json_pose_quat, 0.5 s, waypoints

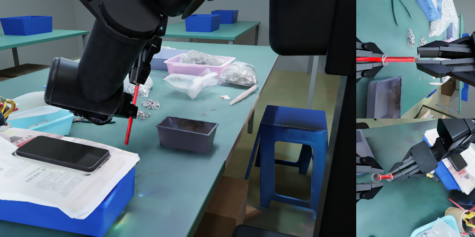R 351 107 177, 0 50 -87, 88 -41 -23, 19. L 348 161 100, -1 -87 -50, -100 1 0, 10. Camera -43 894 389, 32 -88 -35, -94 -34 0
{"right": {"position": [0.351, 0.107, 0.177], "rotation": [0.221, -0.828, -0.498, -0.131], "gripper": 0.019}, "left": {"position": [0.348, 0.161, 0.100], "rotation": [0.356, 0.610, -0.614, 0.353], "gripper": 0.010}}

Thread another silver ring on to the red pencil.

{"right": {"position": [0.351, 0.112, 0.171], "rotation": [0.222, -0.828, -0.497, -0.130], "gripper": 0.007}, "left": {"position": [0.348, 0.163, 0.098], "rotation": [0.356, 0.610, -0.614, 0.352], "gripper": 0.000}}
